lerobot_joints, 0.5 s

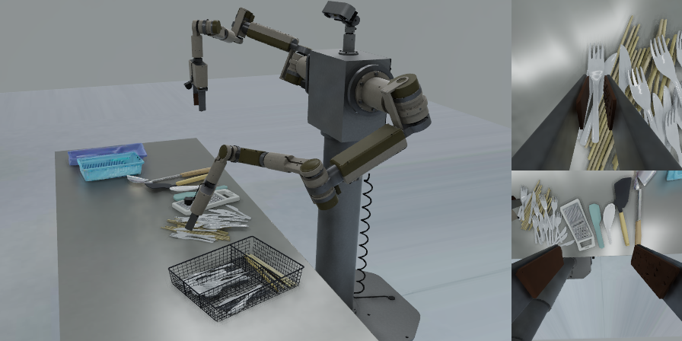R joints 22 36 -106 -72 -104 -124, 426 -388 382, -1 -1 -100, -4 -100 1, 84. L joints 27 90 -70 -45 65 -52, 567 -25 48, 38 -19 -90, -45 -89 0, 16. Camera 952 1671 878, -33 -88 -34, -94 35 0
{"right_j1.pos": 22.4, "right_j2.pos": 36.4, "right_j3.pos": -105.9, "right_j4.pos": -71.9, "right_j5.pos": -104.3, "right_j6.pos": -123.7, "right_grip.pos": 100, "left_j1.pos": 26.7, "left_j2.pos": 90.2, "left_j3.pos": -69.9, "left_j4.pos": -45.1, "left_j5.pos": 64.6, "left_j6.pos": -51.5, "left_grip.pos": 20}

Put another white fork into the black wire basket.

{"right_j1.pos": 22.4, "right_j2.pos": 36.4, "right_j3.pos": -105.9, "right_j4.pos": -71.9, "right_j5.pos": -104.3, "right_j6.pos": -123.7, "right_grip.pos": 100, "left_j1.pos": 29.1, "left_j2.pos": 90.8, "left_j3.pos": -67.7, "left_j4.pos": -43.1, "left_j5.pos": 62.9, "left_j6.pos": -50.8, "left_grip.pos": 16}
